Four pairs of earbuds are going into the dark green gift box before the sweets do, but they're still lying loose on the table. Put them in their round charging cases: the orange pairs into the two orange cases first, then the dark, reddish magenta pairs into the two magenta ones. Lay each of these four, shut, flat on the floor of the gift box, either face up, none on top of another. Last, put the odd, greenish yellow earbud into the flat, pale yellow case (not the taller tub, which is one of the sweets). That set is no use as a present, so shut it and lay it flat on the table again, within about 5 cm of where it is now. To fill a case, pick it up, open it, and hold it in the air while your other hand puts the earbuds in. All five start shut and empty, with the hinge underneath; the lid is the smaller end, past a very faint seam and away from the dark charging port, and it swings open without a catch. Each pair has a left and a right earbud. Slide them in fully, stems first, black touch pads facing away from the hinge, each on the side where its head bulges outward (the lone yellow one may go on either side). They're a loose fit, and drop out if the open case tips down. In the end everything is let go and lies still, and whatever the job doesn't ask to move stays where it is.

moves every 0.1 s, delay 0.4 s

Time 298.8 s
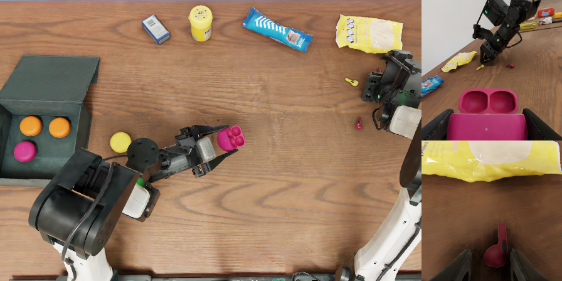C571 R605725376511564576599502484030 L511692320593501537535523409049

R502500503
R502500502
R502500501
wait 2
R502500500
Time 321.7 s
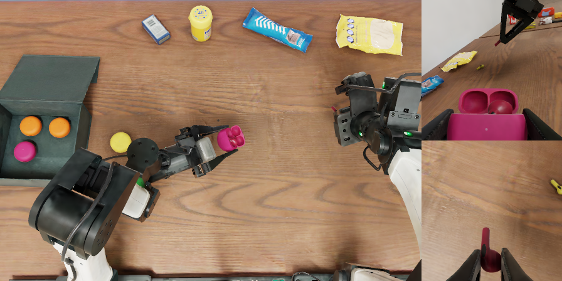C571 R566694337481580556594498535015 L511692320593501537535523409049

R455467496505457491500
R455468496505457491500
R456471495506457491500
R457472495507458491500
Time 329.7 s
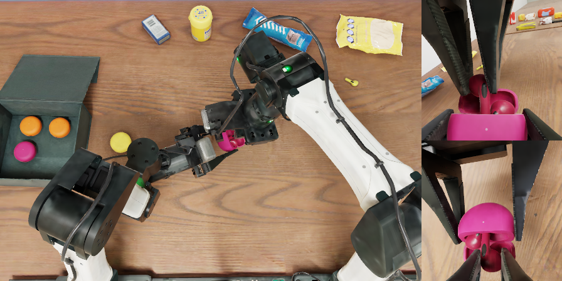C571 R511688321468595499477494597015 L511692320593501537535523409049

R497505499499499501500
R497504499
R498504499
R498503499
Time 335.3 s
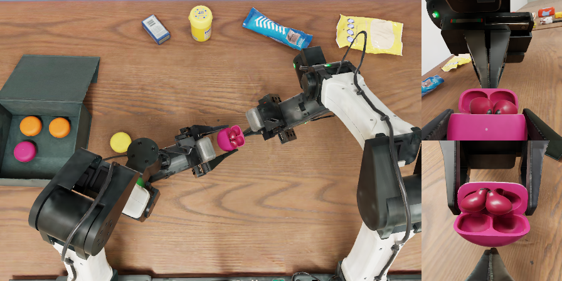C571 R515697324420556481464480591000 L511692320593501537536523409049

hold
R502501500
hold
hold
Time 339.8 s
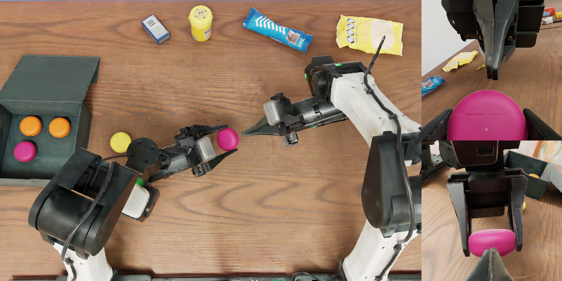C571 R515685320407530479473482595000 L511692320593501537536523410049

R499498502
R499498502
R499498502
R499498501
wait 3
R511494502502505500500 L484492498499495504490
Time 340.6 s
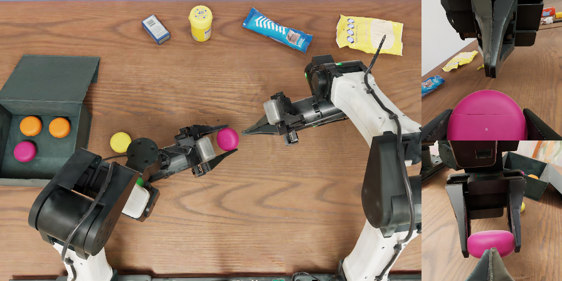C571 R515685320407530480473482595000 L511692320593501537536523410049

R522488503504510501500 L468484497497490507490
R531487503503515500500 L444477498497483512490
R534486500501516500500 L430478502497478516490
R521494497497511500500 L422475509498475518490
R510504496494505500500 L422468517500475518490
R502506495495502500500 L421469521499476518490
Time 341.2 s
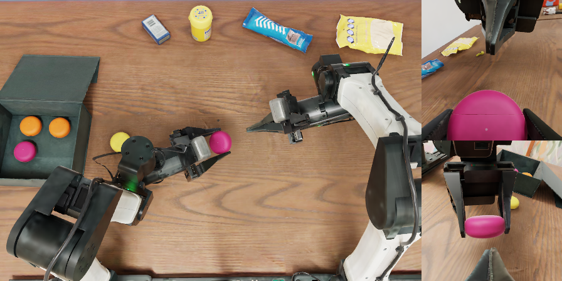C571 R517685322406530484477480595000 L507694319591510539538517409049

R501505496496501500500 L420473521497476519490
R501505495496501500500 L419488517491477518490
R501505495497501500500 L418497516486477517490
R501505495497501500500 L416500516484477516490
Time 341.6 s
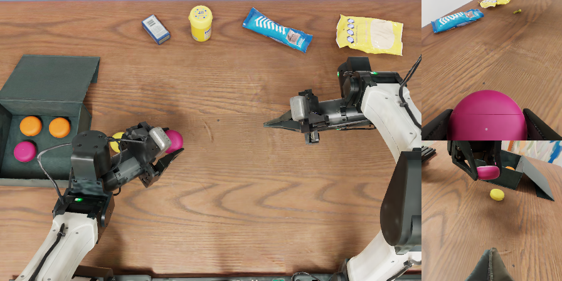C571 R525682324405530497490478597000 L481691319573536558559509420049

R501505495497501500500 L415501515483477515490
R501505495497501500500 L414501514482477513490
R501505495497501500500 L413502513481476512490
R501503497 L415509512479476510490
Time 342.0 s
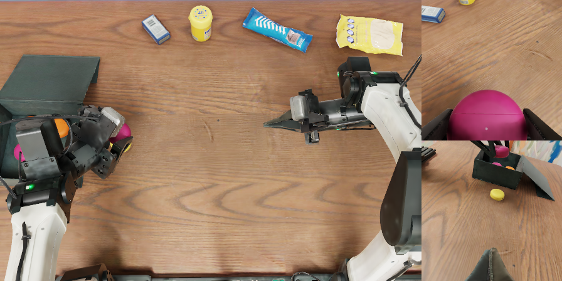C571 R525682324405530497490479597000 L454688323547558566579507439049

L416516510478475508490
L447527501483483504490
L476535491488490501490
L495524491494496500490
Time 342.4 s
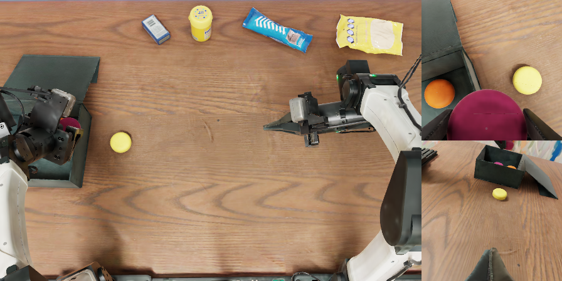C571 R525683323405530496490482598000 L424691326520581556593502464049

L499516493496497499490
L499509497498498499490
L499507498
R500498500 L499507499
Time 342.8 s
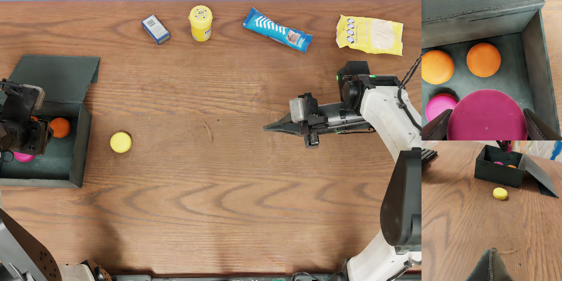C571 R525683323405530496491482598000 L408699326508590542598501479049

R500498500 L500507499
R500498499 L500507498
L500507498
L500507498
R500498500 L500507498
R500498500 L500506498
R500498500 L500505498
R500498500 L499504499
R500498500 L499503499
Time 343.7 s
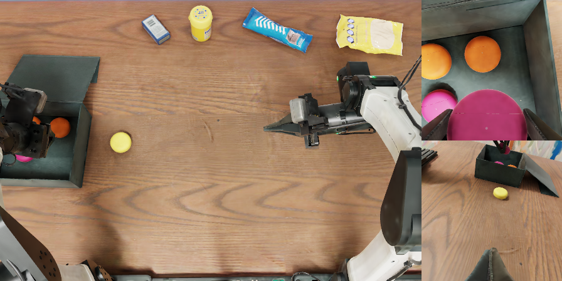C571 R525684322405530496491483598000 L408701325507591541598501480049

R500498500 L499503499
R500498500 L499502500
R500498500 L500502500
L499502500
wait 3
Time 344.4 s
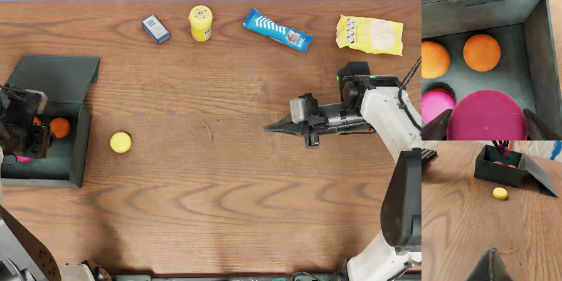C571 R525683322405530496491482598000 L408702325508591540598500480049

hold
hold
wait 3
L501519500
L502538499
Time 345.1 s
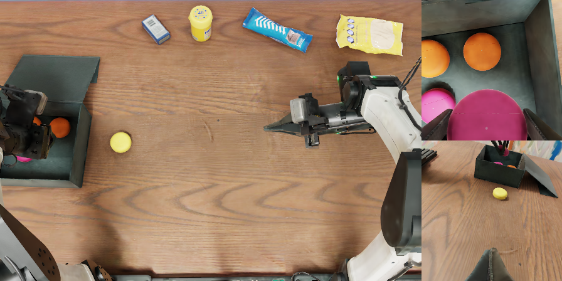C571 R525683322405530496491482598000 L408702325508591540598500481049

L505555494
L507559492497500497490
L506543494498500498490
L505527494
L503512497
L502507499
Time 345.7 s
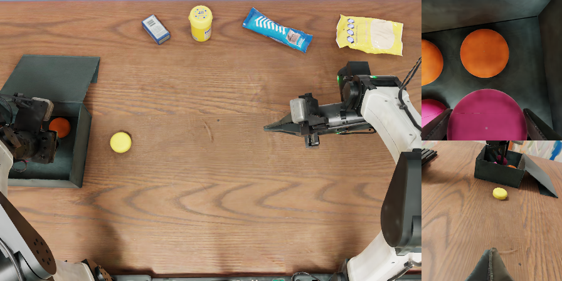C571 R525683322405530496491482598000 L407715326506591542598502481049

L502504499
L502503499
L502503498
L502503498
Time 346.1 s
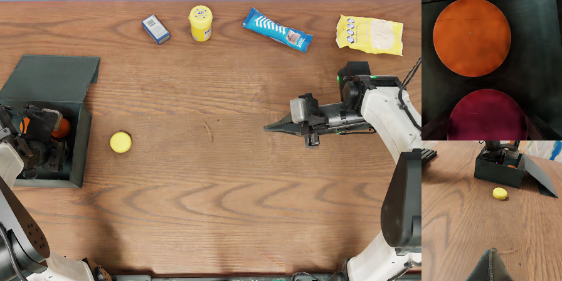C571 R525683322405530496491482598000 L408724324507591541598500481049

L502503499
L502503498
L502503498
L502503498
L502503498
L502503498
L502503498
L502503499
L502503499
L502503499
L502502498
L502502499
L502502499
L502502499
L502502499
L502502499
L502502499
L502502499
L502502499499500499516
L502502499499500499516
L502501499499500499511
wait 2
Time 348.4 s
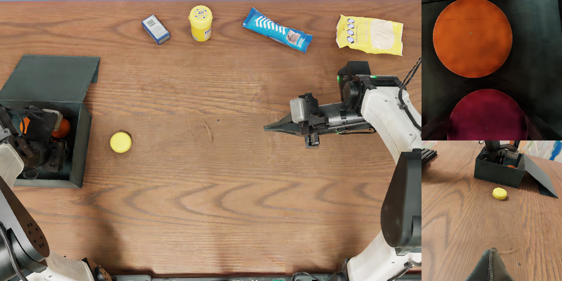C571 R525683322405530497491482598000 L408724325507591541598501482049

hold
hold
hold
hold
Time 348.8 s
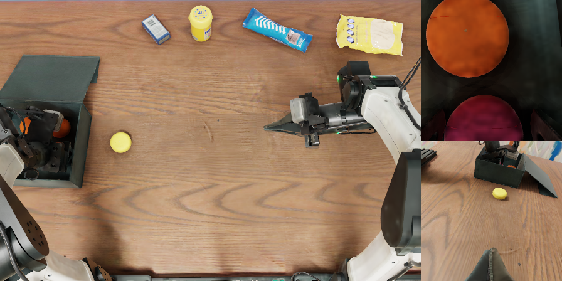C571 R525683323405530497491482598000 L409725324509591541598499481063

hold
L493478509504499503500
L487457519508499506500
L488442519509500506500
L487430520511500507500
L490424516510500507500
L493423513509500506500
L502430511511499505500
L511438510514498504500
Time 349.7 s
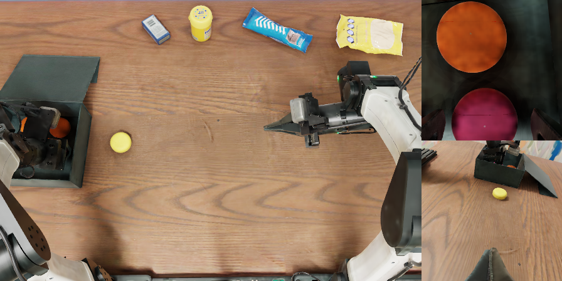C571 R525683323405530497491482598000 L408719324509592539598498482063

L538462502515494501505
L561483496516491498505
L574503492517489496500
L570512494517485495500
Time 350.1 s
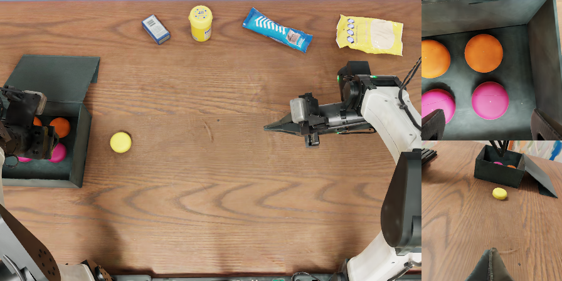C571 R525683323405530497491482598000 L409701325507590542599500483063

L558527499515483495500
L548541502512481496500
L523540503506483497500
L502533503501486498500
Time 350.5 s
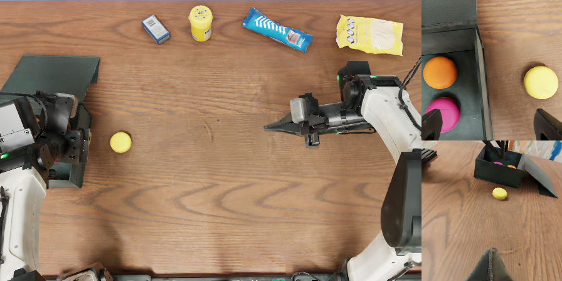C571 R525683323405530497491482598000 L430699325506581558599503486068

L491512505501489500500
L494499505503494501500
L496493504504497501500
L498492504504498501500
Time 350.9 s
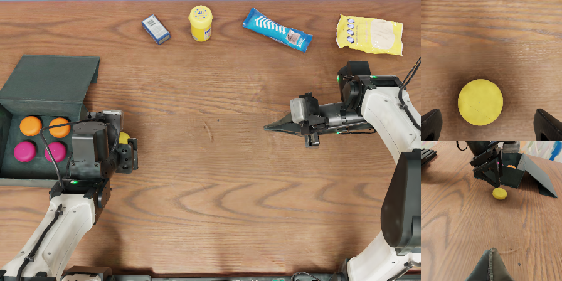C571 R525683323405530497491482598000 L447712326503574567600500495068

L498493504504499501500
L498492504504499501500
L499493504504500501500
L499493504503500501500
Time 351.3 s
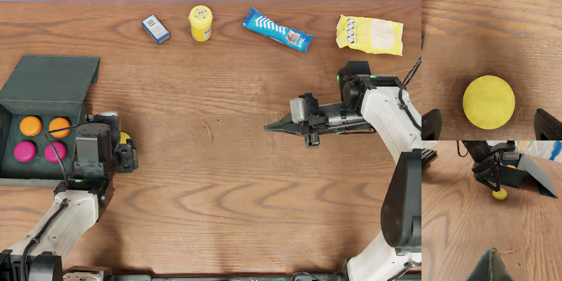C571 R525683323405530497491482598000 L446716326499575566600499502068

L499493503503500502500
L499493504503500502500
L499492504503500501500
L499493504503500501500
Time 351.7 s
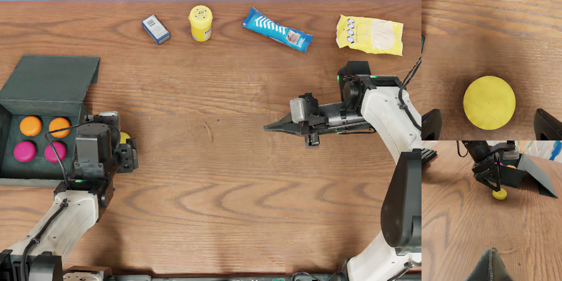C571 R525683323405530497491482598000 L445716326499575566600499503068

L499492504504500501500
L499492504503500501500
L499493503503500501500
L499492504504500501500
L499492504503500501500
L499492504503500501500
L499492504504500501500
L499492504504500501500
L499492504503500501500
L499492503503500501500
L499492504503500501500
L499492504504500501500
L499492504504500501500
L500481512506493501500
L501469521509486501500
L503467521509475500500
L502467521510466500500
L500473515508459499500
L497475513509456499500
L497473515511454500500
L498473516513454500500
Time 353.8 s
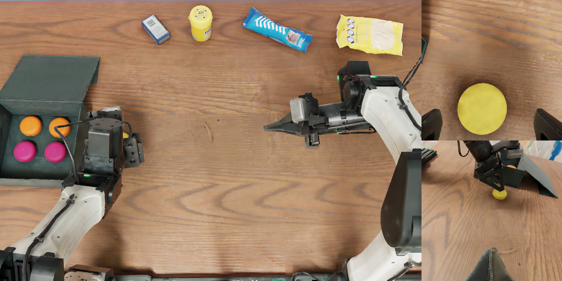C571 R525683323405530497491482598000 L448713328490575565599500514068

L500474517515454500500
L503476517517454499500
L505479518517455499500
L507482518518456499500
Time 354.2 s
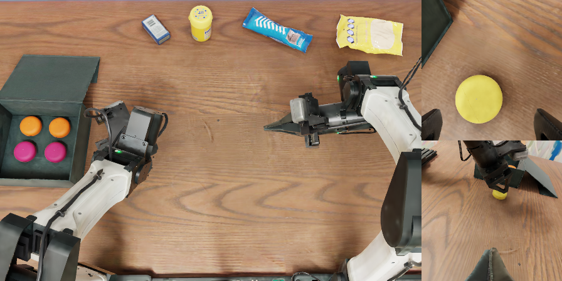C571 R525683323405530497491482598000 L450712328465578552586506550068

L506487517518457499500
L505493516518457499500
L502499513517470499500
L499505509514482499500
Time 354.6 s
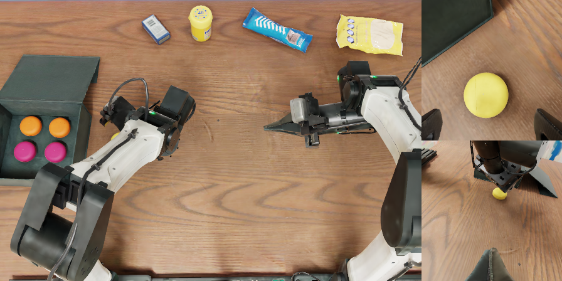C571 R525683323405530497491482598000 L450711328444576533561512578068

L496503501508492500500
L495502498504496501500
L495501497
L496499500
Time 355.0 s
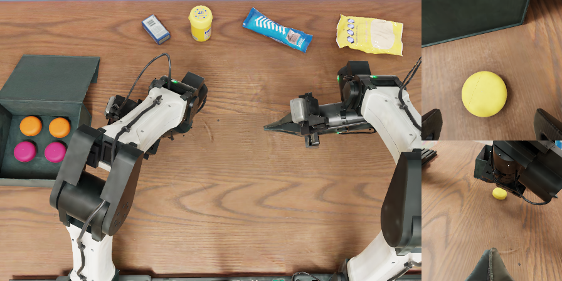C571 R525683323405530497491482598000 L451712330432572511523507597068

L497498502
L497497503
L497497503
L498497503
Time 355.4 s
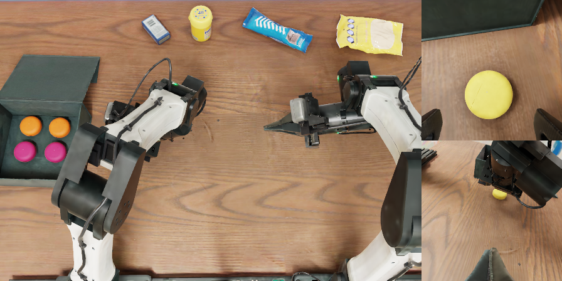C571 R525683323405530497491482598000 L450714328431572509518504598068

L498497503
L497497503
L498497503
L498497503
L497497503
L497497503
L498497503
L497497503
L498497503
L498497503
L498497503
L498497503
L498497503
L498497503
L497497502
L497497502
L498497502
L499497502
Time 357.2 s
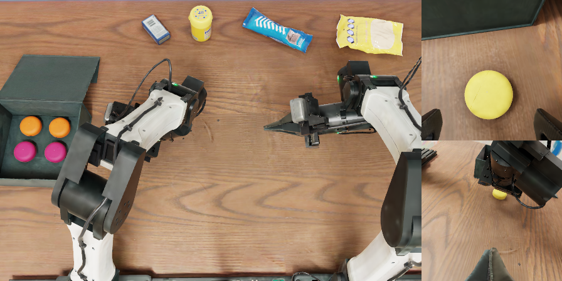C571 R525683323405530497491482598000 L450714328431572510517503598068

L499497502
L493508501
L486519500
L483525498
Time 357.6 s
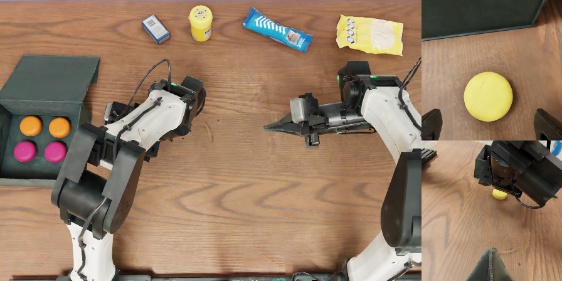C571 R525683323405530497491482598000 L450714328431572510517503598068

L484526498497502502500
L489521499496503502500
L491517497495503502500
L495509498496503502500
L497505499497502502500
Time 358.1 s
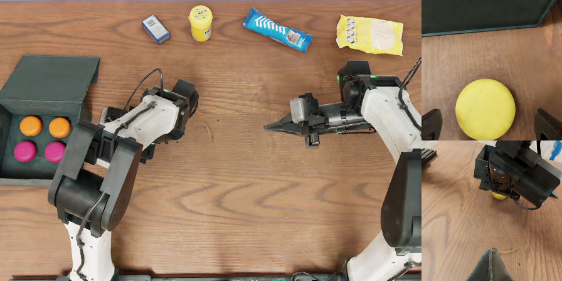C571 R525683323405530497491482598000 L446720329432572512515498599068

L498502500498502501500
L499502500
hold
hold
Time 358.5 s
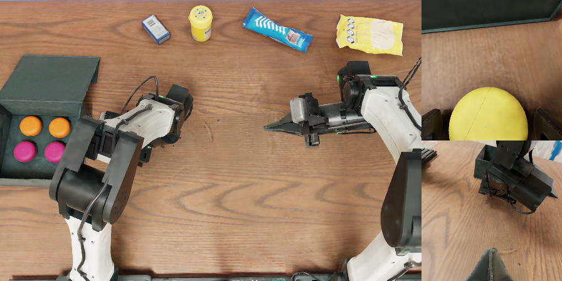C571 R525683323405530497491482598000 L444725329432572511516500599068

hold
hold
hold
hold
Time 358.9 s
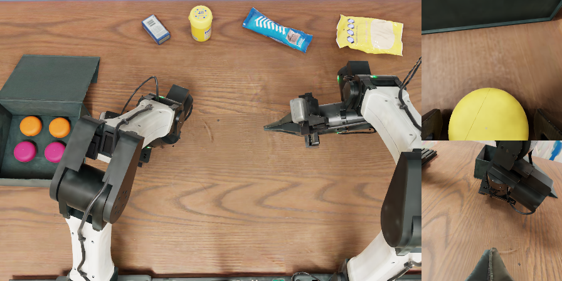C571 R525683323405530497491482598000 L444725329431572511517501599068

L499501499499500501492
L500501499499500500492
L500501499499500500484
L500501499499500500484
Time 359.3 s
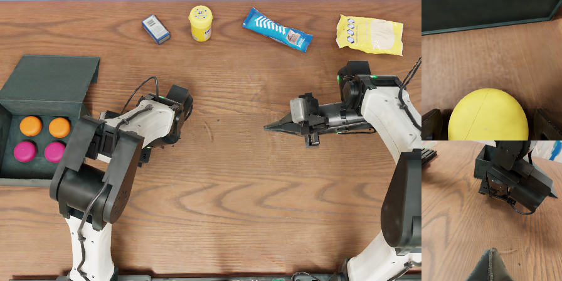C571 R525683323405530497491482598000 L444725329431572511517501598068

L500501499499500500484
L500501499499500500484
L500501499499500500492
L500501499499500500492
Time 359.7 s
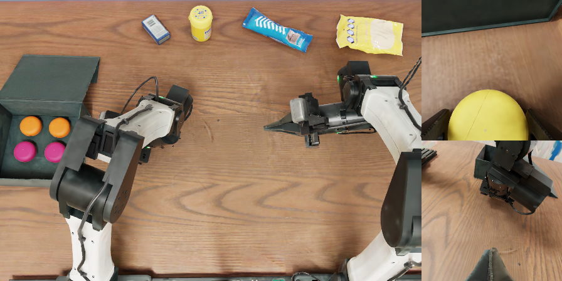C571 R525683323405530497491482598000 L443725329431571512518501598052

L501492501501502499492
L502483503503505498490
L505479504503518498490
L508475506503530498490
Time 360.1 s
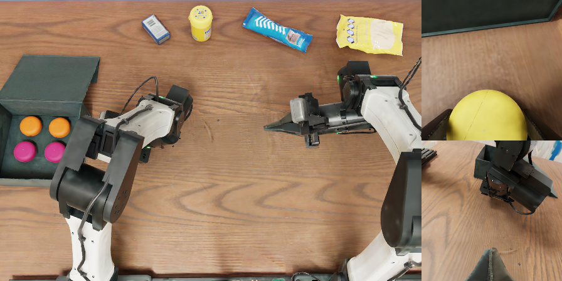C571 R525683323405530497491482598000 L443725329431571512518502598049

L511474506501541500490
L511478504497548504490
L512484501494551506490
L514488499493552507490
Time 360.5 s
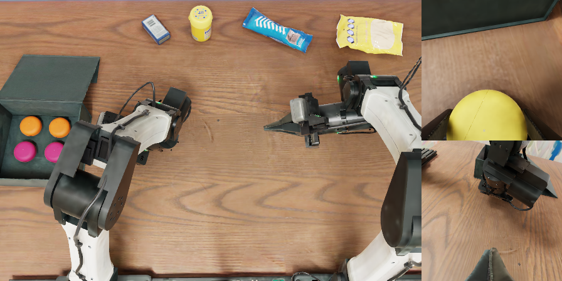C571 R525683323405530497491482598000 L443725329432572516523500597049

L515491500493551507490
L514492501494549506490
L516494502494548505490
L519495503496547504490
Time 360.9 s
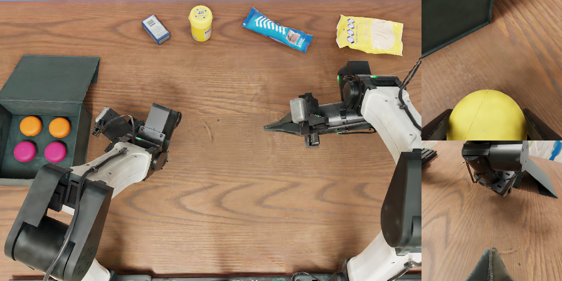C571 R525683323405530497491482598000 L446719331449570550564492576049

L521495504498545502490
L522495504499544501490
L523495503500542500490
L524494504501540499490
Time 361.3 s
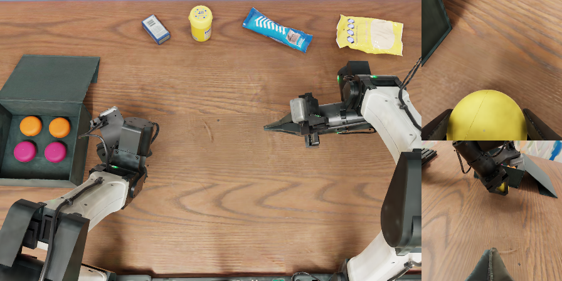C571 R525683323405530497491482598000 L446719331468570564589498546049

L524487512504538498490
L524481521507536498490
L522481522507533497490
L521482520507531497490
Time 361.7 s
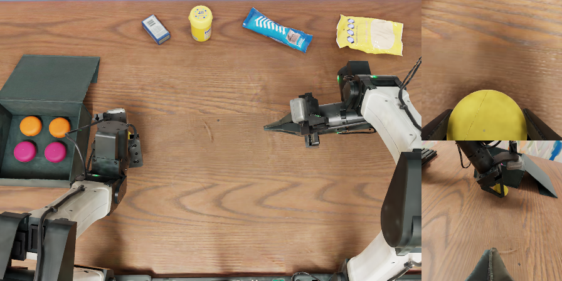C571 R525683323405530497491482598000 L448721330494574567600503506049

L519490512506523497490
L517500505504516497490
L514503503503511496490
L511506500502507496490
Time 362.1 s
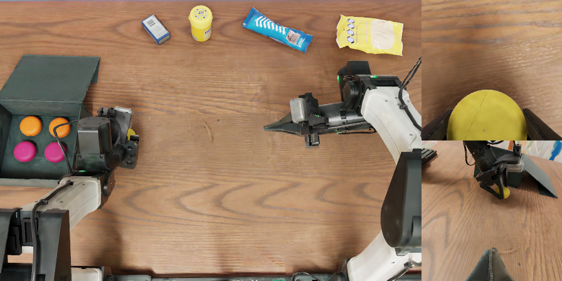C571 R525683323405530497491482598000 L450721333513574566597503477049

L509506498501505496490
L509504497500504496490
L509502496500504496490
L508503493499503496490
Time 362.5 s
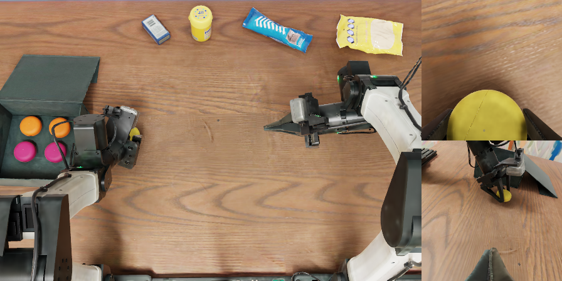C571 R525683323405530497491482598000 L452723334522573565593503465049

L508503493499503496490
L508503493498503497490
L508503493498503497490
L508502494498503497490
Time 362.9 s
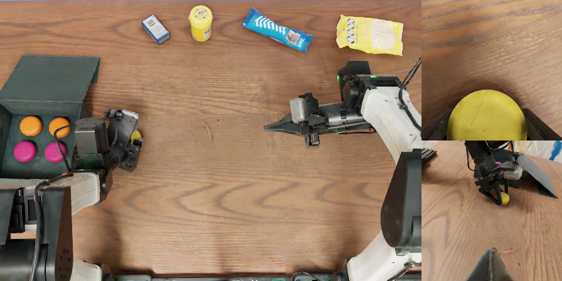C571 R525683323405530497491482598000 L452725333523573564593503464049

L508503494498503497490
L508503494498503497490
L508503493498503497490
L508503494498503497490
L508503494498503497490
L508503493498503497490
L508503494498503497490
L508503494498503497490
L508503493498503497490
L508503494498503497490
L508503493498503497490
L508503494498503497490
L508503494498503497490
L508503494498503497490
L508502494498503497490
L508503493498503497490
L508502494498503497490
L508502494498503497490
L508502494498503497490
L508502494498503497490
L508502494498503497490
L506502494498502497490
L504502496498502498523
L503502496499501498523
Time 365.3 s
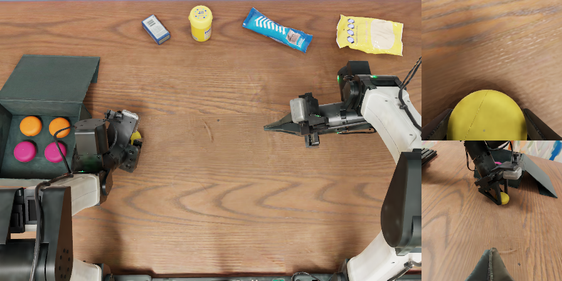C571 R525683323405530497491482598000 L452725333523572565593503463049

L503501497499501498515
L501502497
L501502498
L500502498
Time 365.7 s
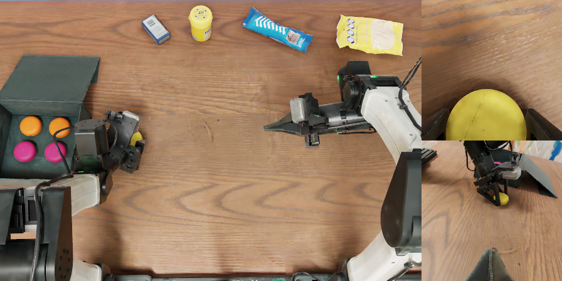C571 R525683323405530497491482598000 L453725332526572564592501461063

L500502498
L501502498
L501502498
L501502498
L501502498
L501502498
L500502498
L500502498
L500477509503499500500
L500452519508499500500
L500452519509492499500
L500455522511485499500
L501465516508474498500
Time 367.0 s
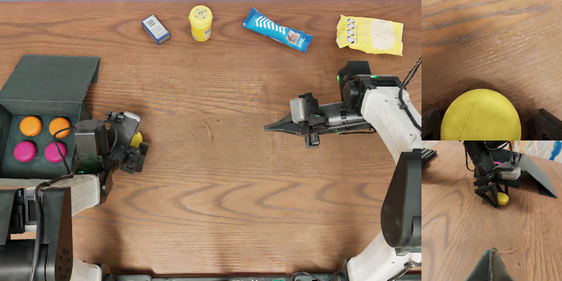C571 R525683323405530497491482598000 L454725331527572563592500460070

L499471511505465498500
L497469512506458496500
L493465514507453496500
L491467515508450497500
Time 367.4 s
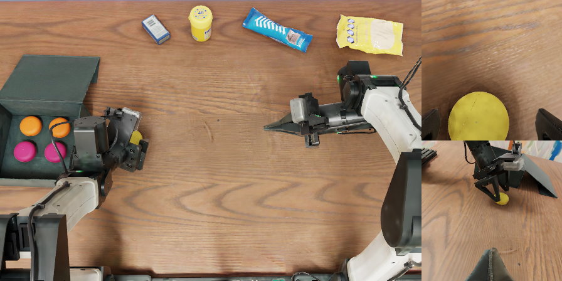C571 R525683323405530497491482598000 L455718331524572565594500465070

L492467517509449498500
L492467516511448498500
L493469513512448498500
L495469514515449497500
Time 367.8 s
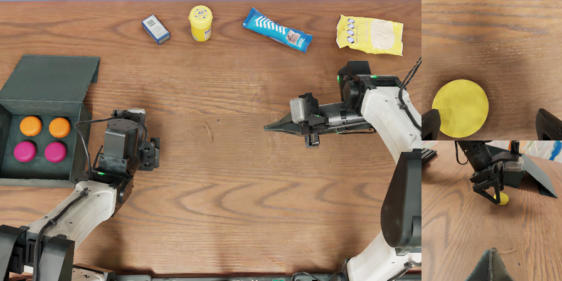C571 R525683323405530497491482598000 L458717329503576565600501495070

L498470516518450497500
L497479517518463497500
L497487518518476497500
L493492509513487500500
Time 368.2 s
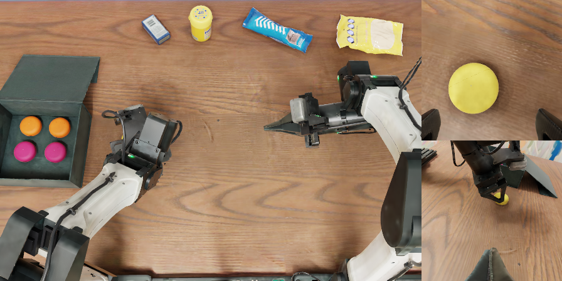C571 R525683323405530497491482598000 L458715327472579554592508537070

L492496502508492502500
L494495502507495502500
L496493504506496502500
L498490508507497501500
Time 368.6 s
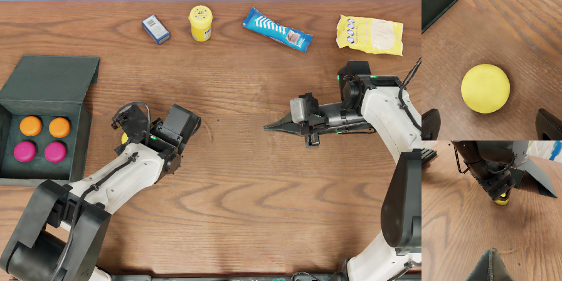C571 R525683323405530497491482598000 L457714327455576547576505565070

L499489509507497501500
L499489509507497501500
L499489509507497502500
L499489509507497502500
